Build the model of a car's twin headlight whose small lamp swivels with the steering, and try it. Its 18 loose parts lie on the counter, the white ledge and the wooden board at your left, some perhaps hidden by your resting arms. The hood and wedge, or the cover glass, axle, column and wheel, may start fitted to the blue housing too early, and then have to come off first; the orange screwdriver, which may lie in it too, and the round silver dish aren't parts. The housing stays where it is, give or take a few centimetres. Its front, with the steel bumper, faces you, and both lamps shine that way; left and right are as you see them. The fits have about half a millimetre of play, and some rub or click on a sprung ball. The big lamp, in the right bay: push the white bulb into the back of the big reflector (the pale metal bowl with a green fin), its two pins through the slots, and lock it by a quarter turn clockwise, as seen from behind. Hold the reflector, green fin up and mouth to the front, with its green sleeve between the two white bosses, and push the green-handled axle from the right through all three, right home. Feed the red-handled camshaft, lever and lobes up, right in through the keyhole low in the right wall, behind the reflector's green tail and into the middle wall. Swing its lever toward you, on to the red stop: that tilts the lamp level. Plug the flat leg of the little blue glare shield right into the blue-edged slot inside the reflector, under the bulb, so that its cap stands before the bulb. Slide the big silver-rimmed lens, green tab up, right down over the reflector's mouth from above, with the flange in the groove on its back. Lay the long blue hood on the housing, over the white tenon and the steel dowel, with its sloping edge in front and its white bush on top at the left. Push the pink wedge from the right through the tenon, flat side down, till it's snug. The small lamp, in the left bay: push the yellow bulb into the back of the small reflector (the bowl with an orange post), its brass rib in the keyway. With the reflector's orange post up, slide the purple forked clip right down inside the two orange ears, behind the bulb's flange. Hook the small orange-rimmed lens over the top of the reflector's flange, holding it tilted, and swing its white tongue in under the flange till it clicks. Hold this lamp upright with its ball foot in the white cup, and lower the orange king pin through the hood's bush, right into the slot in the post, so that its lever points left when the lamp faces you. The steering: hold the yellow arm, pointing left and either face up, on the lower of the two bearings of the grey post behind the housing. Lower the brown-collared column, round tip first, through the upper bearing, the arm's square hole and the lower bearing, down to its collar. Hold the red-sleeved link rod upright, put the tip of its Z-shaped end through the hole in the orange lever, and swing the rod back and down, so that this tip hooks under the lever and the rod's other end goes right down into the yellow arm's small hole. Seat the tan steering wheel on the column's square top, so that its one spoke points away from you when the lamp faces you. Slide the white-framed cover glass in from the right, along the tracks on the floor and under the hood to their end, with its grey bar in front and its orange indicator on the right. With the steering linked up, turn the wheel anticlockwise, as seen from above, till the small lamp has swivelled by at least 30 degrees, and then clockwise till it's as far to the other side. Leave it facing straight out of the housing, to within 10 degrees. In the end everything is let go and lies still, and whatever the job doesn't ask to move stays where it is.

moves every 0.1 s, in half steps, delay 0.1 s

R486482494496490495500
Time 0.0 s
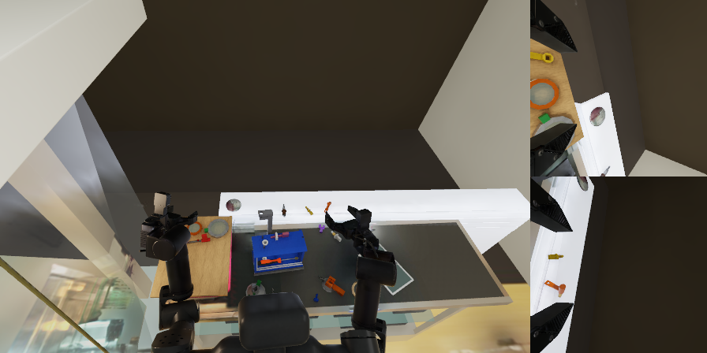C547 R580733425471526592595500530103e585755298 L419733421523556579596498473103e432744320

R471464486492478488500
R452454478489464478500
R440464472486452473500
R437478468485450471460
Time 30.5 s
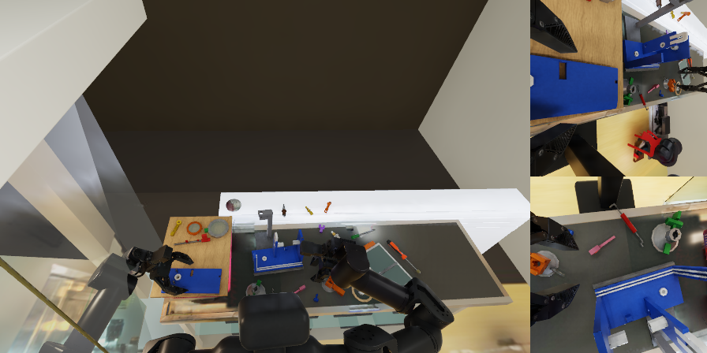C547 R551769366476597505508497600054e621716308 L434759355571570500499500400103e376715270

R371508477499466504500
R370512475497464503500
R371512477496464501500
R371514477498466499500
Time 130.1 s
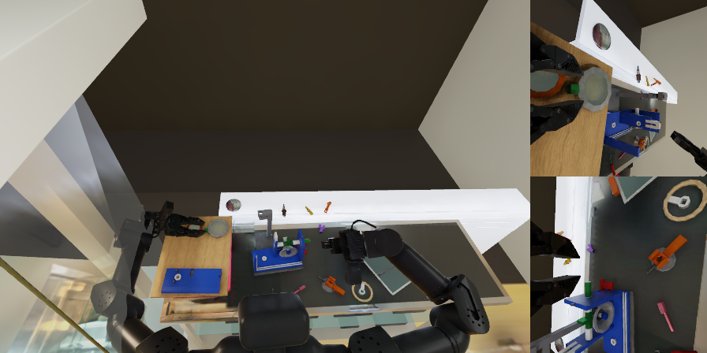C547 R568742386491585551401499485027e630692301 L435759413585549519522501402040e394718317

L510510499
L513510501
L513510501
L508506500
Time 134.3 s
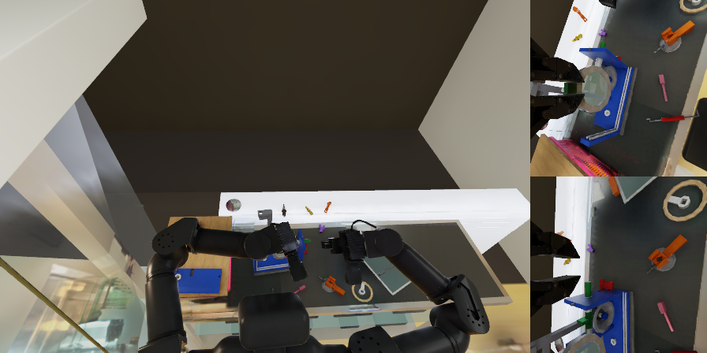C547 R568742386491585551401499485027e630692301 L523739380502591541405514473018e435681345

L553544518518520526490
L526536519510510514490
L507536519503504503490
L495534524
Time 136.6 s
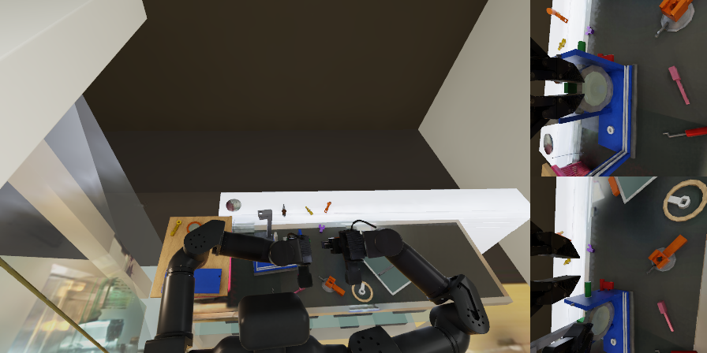C547 R568742386491585551401499485027e630692301 L531756388495586550401503486018e450685347

L500510500
L500514500
L500508500
L500508500e498518501
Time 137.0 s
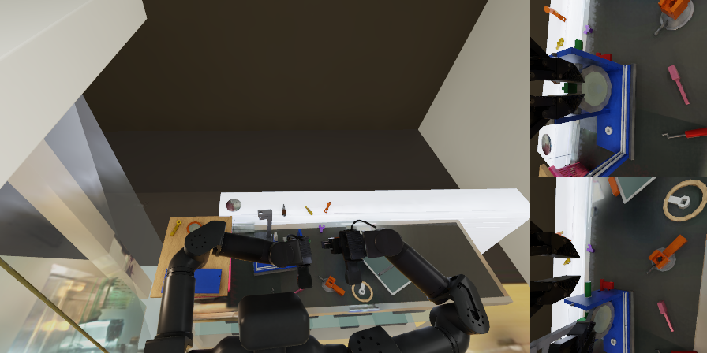C547 R568742386491585551401499485027e630692301 L531758388495586550401503485018e450686347

L500510500e498520501
L500512500
L500506500
L500506500
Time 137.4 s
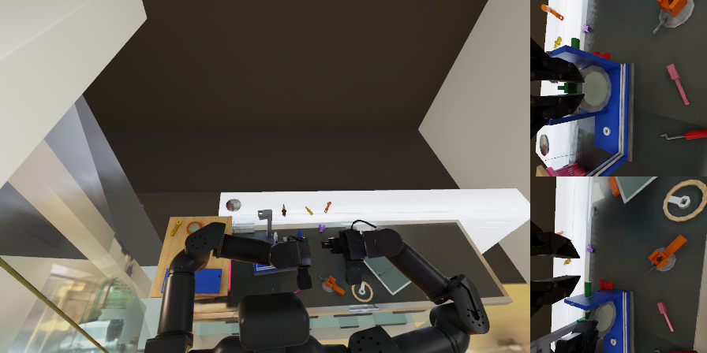C547 R568742386491585551401499485027e630692301 L531760388495586550401503485018e450689347

L500508500
L500508500
L500506500
L500504500
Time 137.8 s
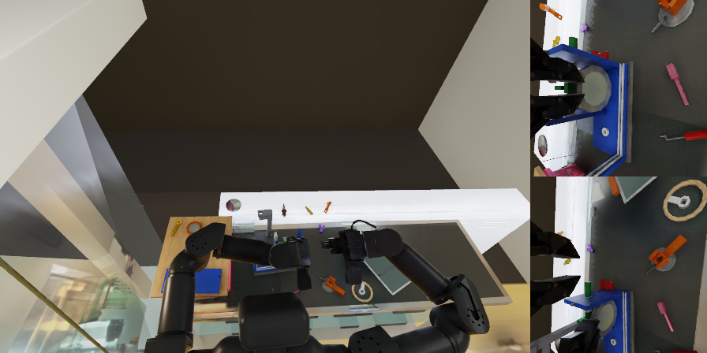C547 R568742386491585551401499485027e630692301 L531762388495586550401503485018e450689347

L500504500
L500504500e500514500
L499504498498500501490e500514500
L499504498
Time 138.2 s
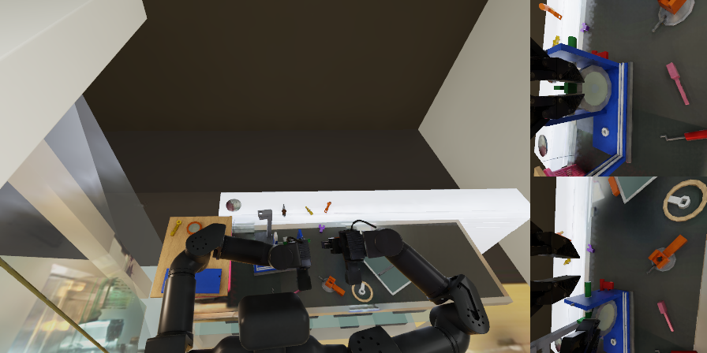C547 R568742386491585551401499485027e630692301 L531762388495586551401503486018e450690347

L499504498
L499504498
L499504498
L499504498
L499504498
L499504498
L499504498
L499504498500500500514
L499504498500500500514
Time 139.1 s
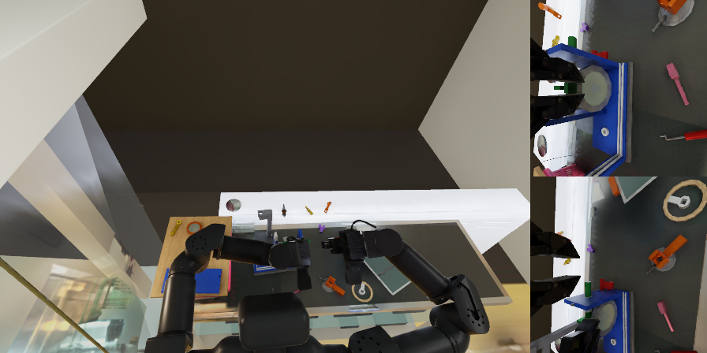C547 R568742386491585551401499485027e630692301 L531762388495586550401503485018e450691347

L499504498498500501512
L500500500500500500505
hold
hold
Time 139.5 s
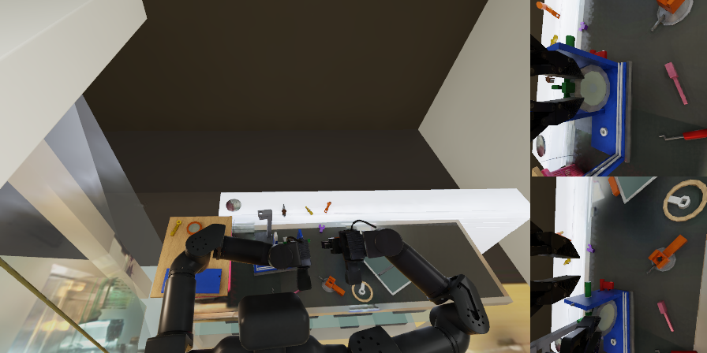C547 R568742386491585551401499485027e630692301 L531763388495587550401502485030e450691347

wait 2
L502480491
L501460483
L504448478
L504450478
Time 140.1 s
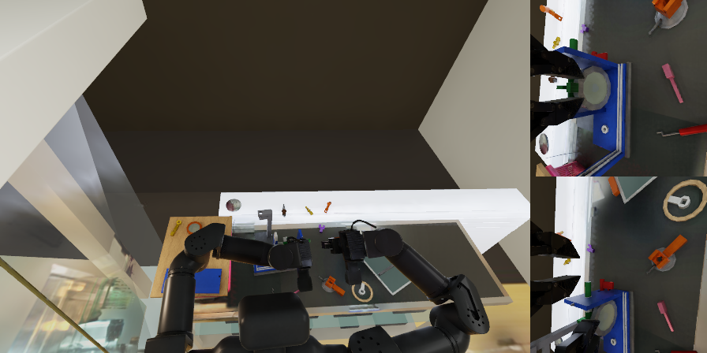C547 R568742386491585551401499485027e630692301 L531758386495587550401502485031e449689347

L503470489
L501488498
hold
hold
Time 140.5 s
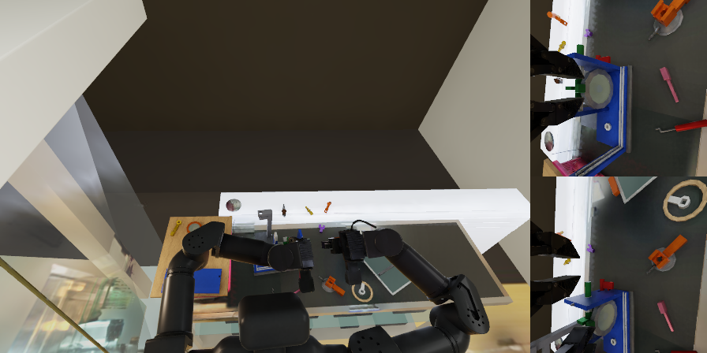C547 R568742386491585551401499485027e630692301 L531754383495586550401502486031e448687347

hold
L471486500
L442472500501500498500
L409458503503502497500
L388450501503502497500
L378446502503500495500
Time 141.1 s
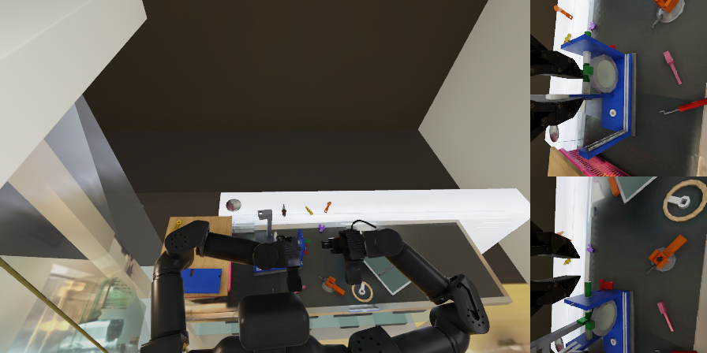C547 R568742386491585551401499485027e630692301 L518748383497586551401504487031e435684345

L378446502e370460454
L380446503503502495500e375462440
L377444506505502496500
L376446503505500494500
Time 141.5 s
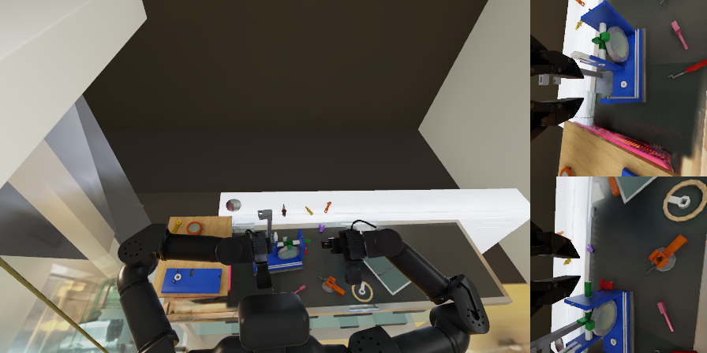C547 R568742386491585551401499485027e630692301 L495738382500586551401506489031e410678336

L378446502505500494500
L376448503505500494500
L374448505505500494500
L374452503506500492500
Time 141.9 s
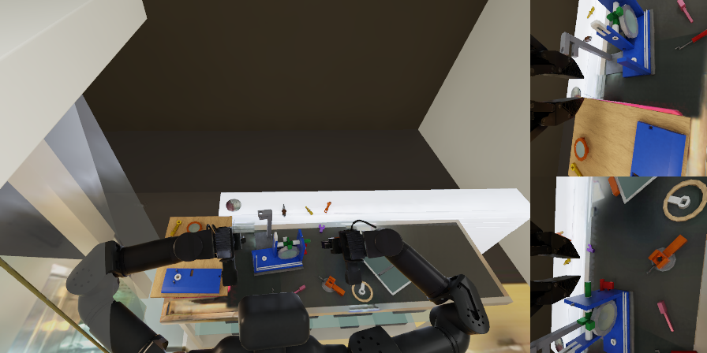C547 R568742386491585551401499485027e630692301 L470729381504585553401510492031e388677317

L373454506506498492500
L370460502505500490500
L371464502507502490500
L387474504505500490500
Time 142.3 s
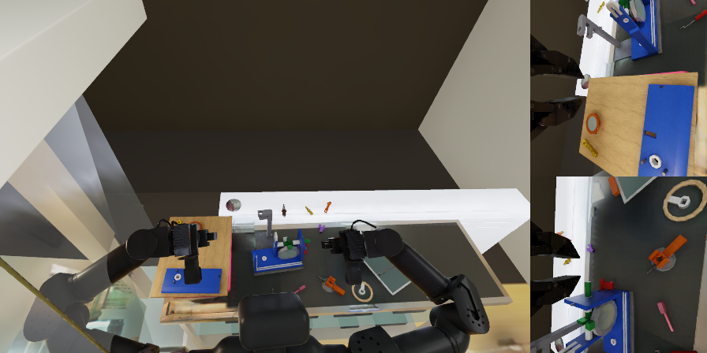C547 R568742386491585551401499485027e630692301 L446721381511583555401515496031e376680297

L407482504504500491500
L451492502
L482496501
L500498500
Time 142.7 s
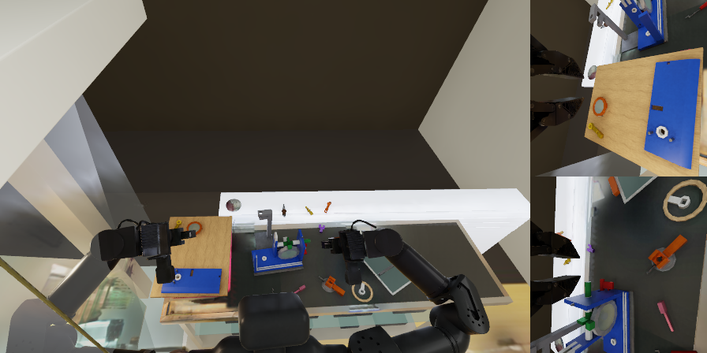C547 R568742386491585551401499485027e630692301 L431718381515581557402520497031e373683286

hold
R491502496499500502500e500502500
R462504492496498514500e497506505
R421504485489498526500e494510514
R385502475484498538500e488516524
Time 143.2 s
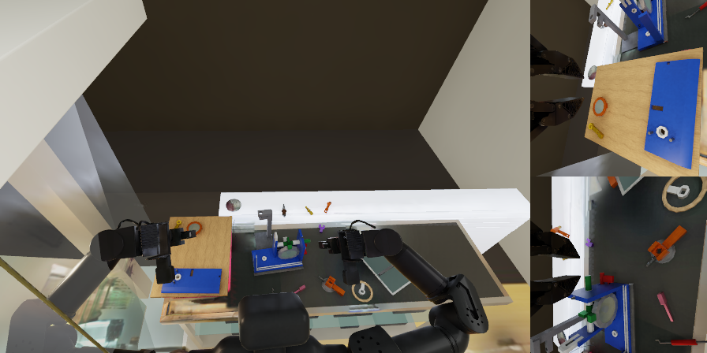C547 R563742385485586549402491485027e629693302 L431718381515581557402520497031e373683286

R355492467479496550500e485522527
R338482457471498558500e482530532
R327468454464502564500e477534536
R324452453459504568500e471540537
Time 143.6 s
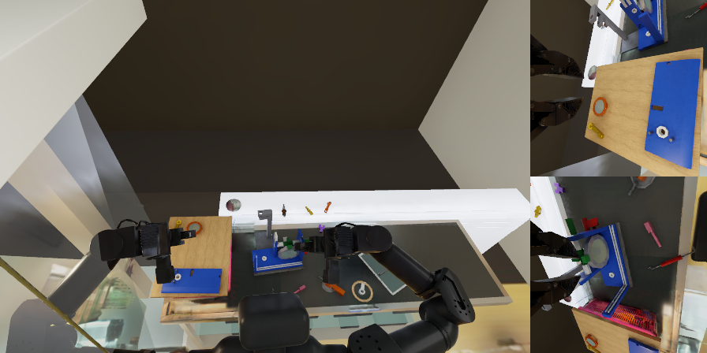C547 R532739378451580534413451490027e626698308 L431718381515581557402520497031e373683286

R331440455454508570500e467544539
R341432463445512568500e463548538
R357432473440514565500e459550537
R375440484436518558500e456554534
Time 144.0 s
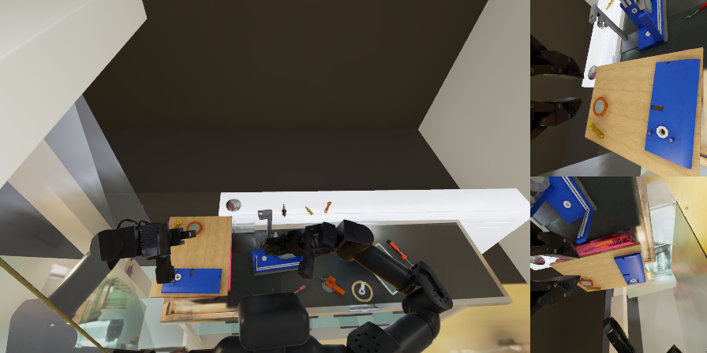C547 R497724371417554514450416521027e619707316 L431718381515581557402520497031e373683286

R391456492429520550500e454556528
R401472497427520544500e451556525
R414498498428520533500e451554518
R423522491429518522500e450554514
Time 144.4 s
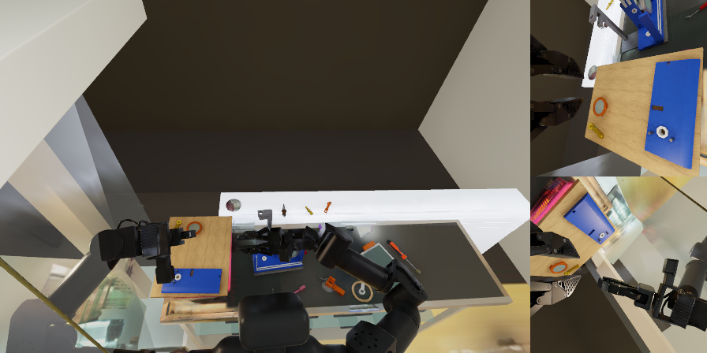C547 R475715371404526508487428568027e610717322 L431718381515581557402520497031e373683286

R428540481432514516500e451552510
R435550469436510508500e452546508
R442558458442506502500e456542505
R450554448451504497500e459538502
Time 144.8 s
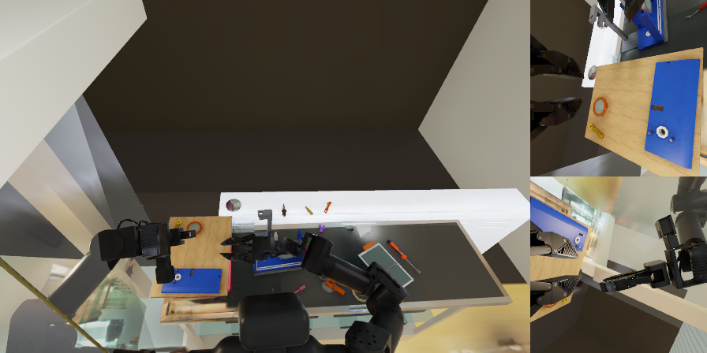C547 R462723367402520508501468595027e600727324 L431718381515581557402520497031e373683286

R457552446459500495500e465532500
R467540449467498495500e470526498
R478532461476498495500e479518498
R487516477487498498500e489512497
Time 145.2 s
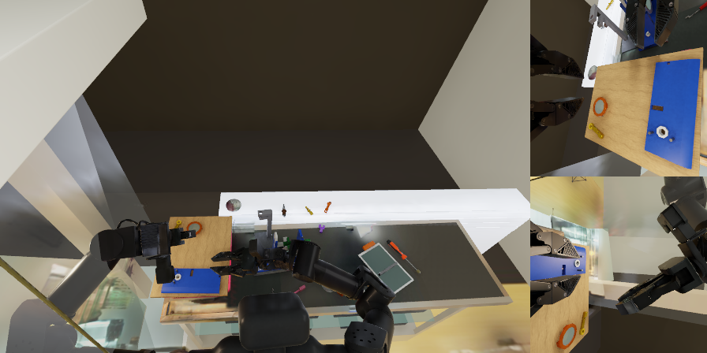C547 R454733358403525502501496600027e593733324 L431718381515581557402520497031e373683286

R495504491e495506497
hold
hold
hold
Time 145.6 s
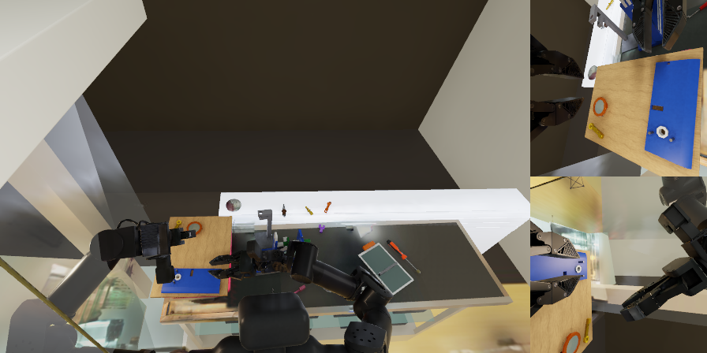C547 R453734356403526501501500600027e592734324 L431718381515581557402520497031e373683286

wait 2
R487528498500500500540
R475554499500500500540
R474560495498500499540
R474560497498500499540
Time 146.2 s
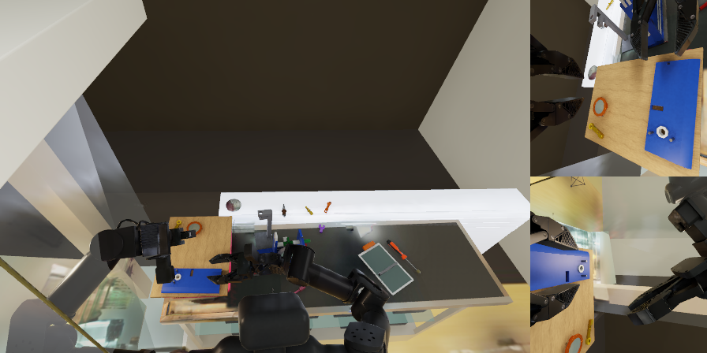C547 R450740356403526501501499600060e590736323 L431718381515581557402520497031e373683286

R473560500498500501536
R476558497498498499525
R486534496498498499512
R489526499
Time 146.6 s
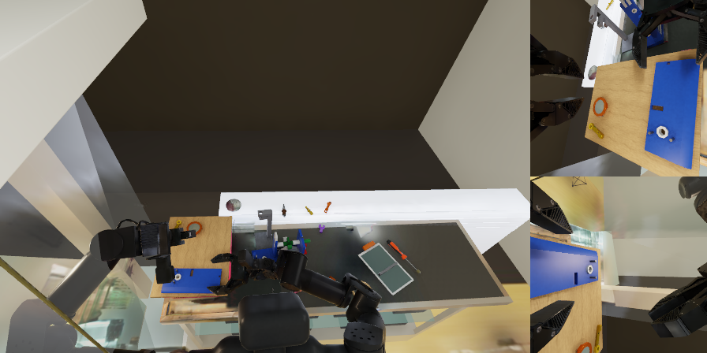C547 R445751356403526501501500600101e586740322 L431718381515581557402520497031e373683286

R488528501
R489532499
R491524498
R491520498
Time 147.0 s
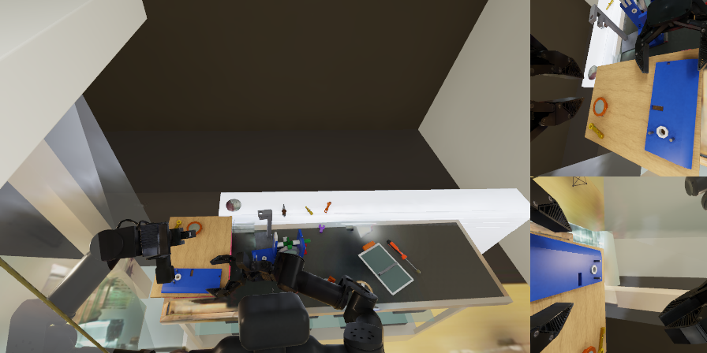C547 R443755356403526501501500600103e583742321 L431718381515581557402520497031e373683286

R493518498
R494518500
R494518500
R494516500
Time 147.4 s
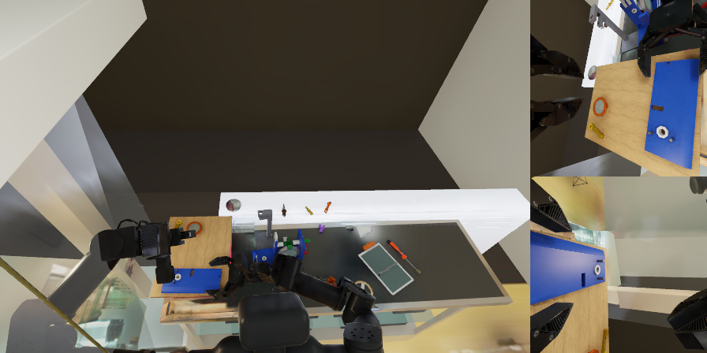C547 R441759356403526501501500600103e582743320 L431718381515581557402520497031e373683286

R496512499
R499506498
hold
hold
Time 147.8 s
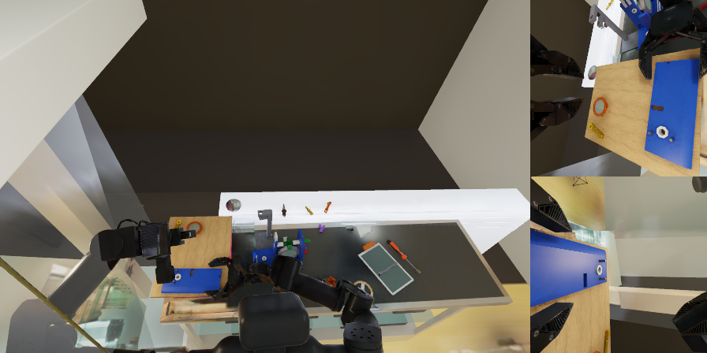C547 R440760356403526500501500600103e581743320 L431718381515581557402520497031e373683286

hold
R483506499
R468510499
R465508500
R480504502
R484504503
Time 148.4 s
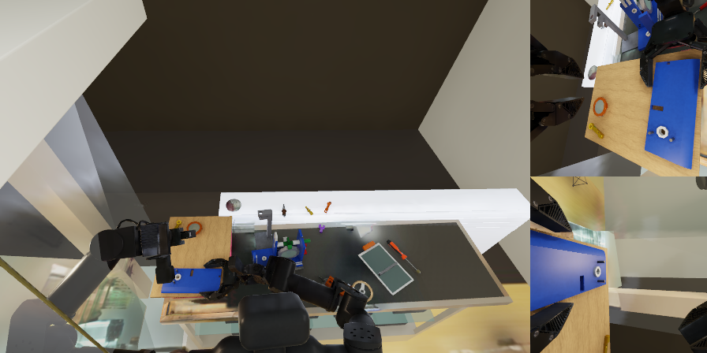C547 R435762355403526500500501600103e577744321 L431718381515581557402520497031e373683286

R483506505
R482504503
R485502504
R490502503
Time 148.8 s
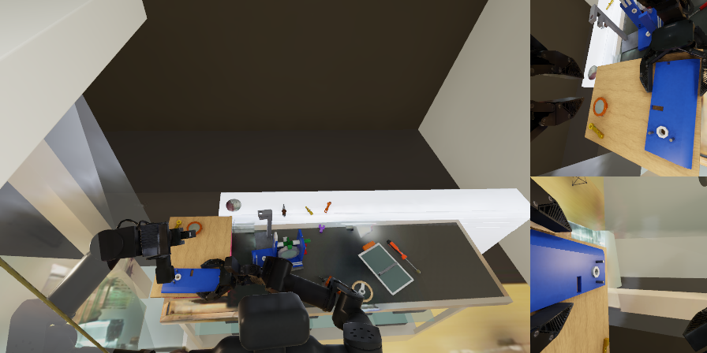C547 R432763355403526500500501600103e574745321 L431718381515581557402520497031e373683286

R490502503
R488504503
R490502503
R495502504e499490513
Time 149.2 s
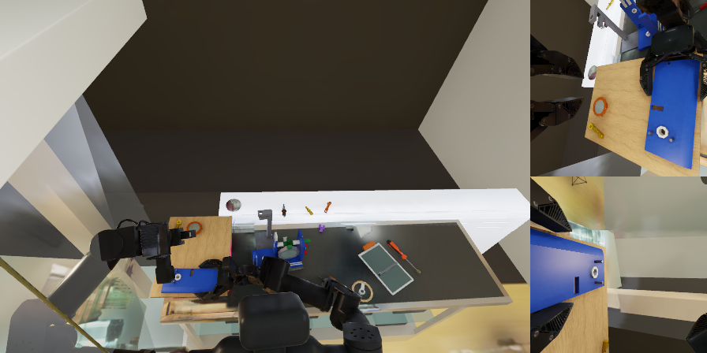C547 R430763355403526500500501600103e572745322 L431718381515581557402520497031e373683286

R497500505e501488512
R502502506502502499460
R502502506500502500460
R501502502500500500460
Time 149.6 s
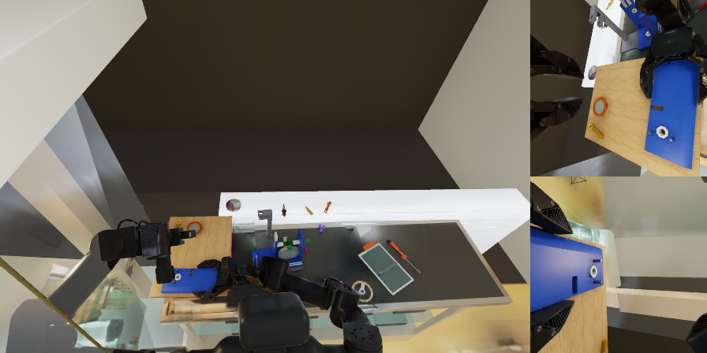C547 R429763355403526501501500600097e572744323 L431718381515581557402520497031e373683286

R500502500500500500460
R500502500500500500460
R500502500500500500460
hold
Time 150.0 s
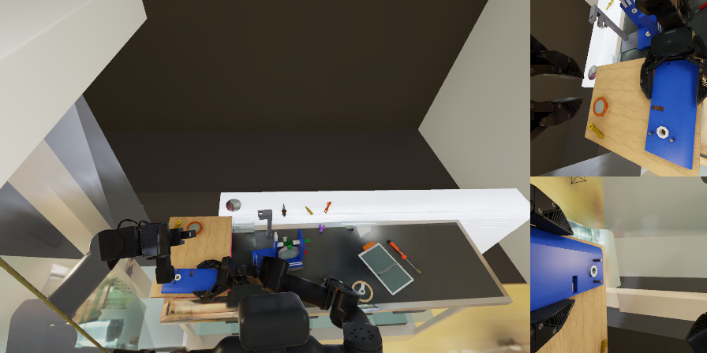C547 R429763355403526501501500600096e572744323 L431718381515581557402520497031e373683286

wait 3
R500478500
R500456500
R500436500
R497424503
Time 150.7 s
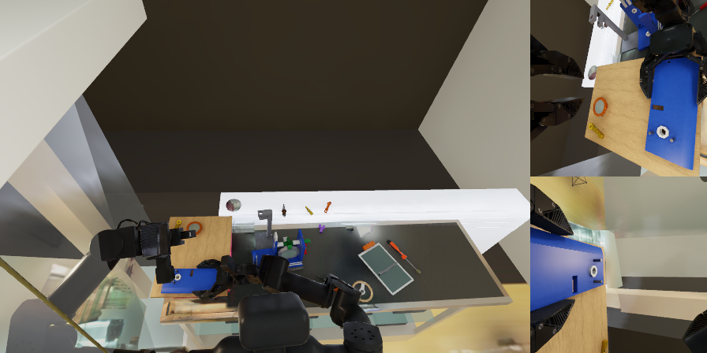C547 R430760355404528500501502600096e573743324 L431718381515581557402520497031e373683286

R518432489504498505490
R536438475504498505490
R575444485502496501490
R601440498503494503490e594462496
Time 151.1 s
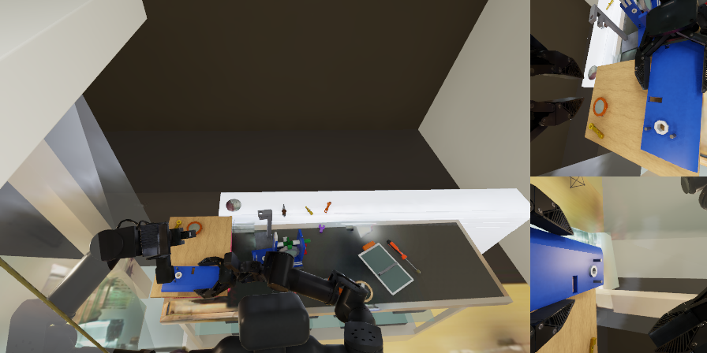C547 R436750352404527499499501600096e579739325 L431718381515581557402520497031e373683286

R615444523505496503490
R614450527505496503490
R614454536505496503490
R614458540502496501490
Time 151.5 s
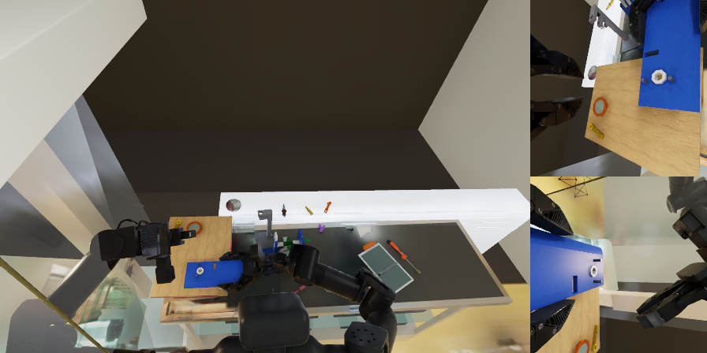C547 R458741354404526495495501600096e598731322 L431718381515581557402520497031e373683286

R614464548502496501490
R613466551
R613474559504498501490
R609476560502496501490
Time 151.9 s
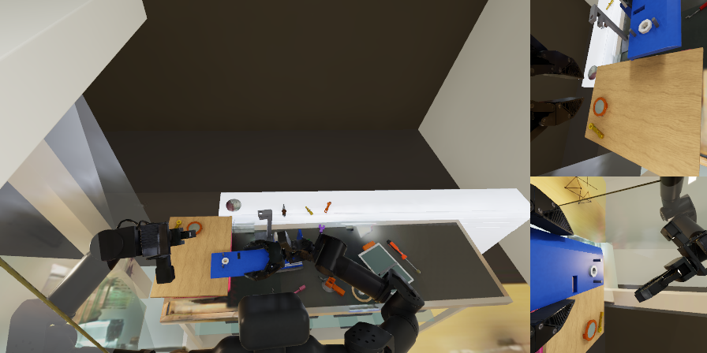C547 R482736363404526490490501600096e611723316 L431718381515581557402520497031e373683286

R607480569502498501490
R606482571504498501490
R602490579502498501490
R595494585502498501490
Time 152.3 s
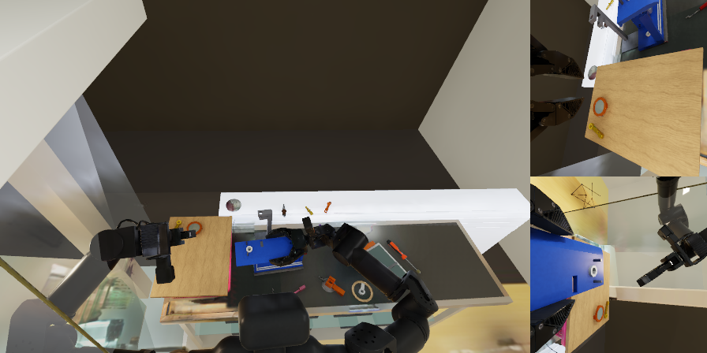C547 R504734375404526487487501599096e616718314 L431718381515581557402520497031e373683286

R567502581
R541504571
R515522537
R502540514
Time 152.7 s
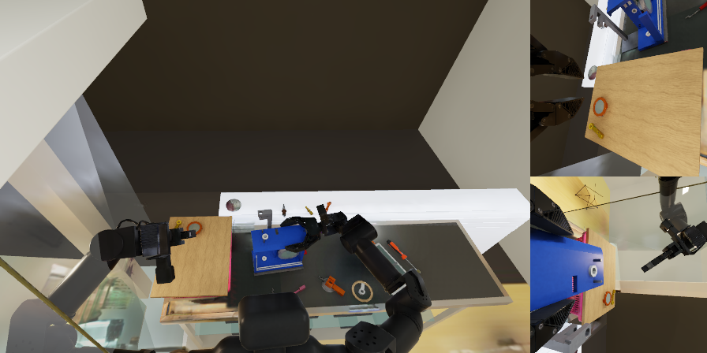C547 R517737389404526487486501599096e613718318 L431718381515581557402520497031e373683286

R495528497
R497508497
R496492499
R496492501
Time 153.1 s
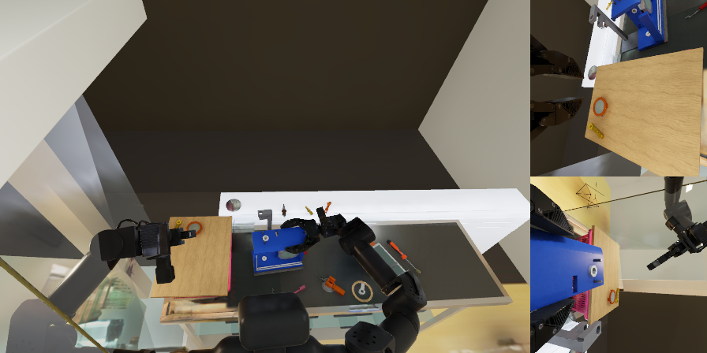C547 R517743390404526487486501599096e611720319 L431718381515581557402520497031e373683286

R498492501
R498492499
R498492499
R498496499
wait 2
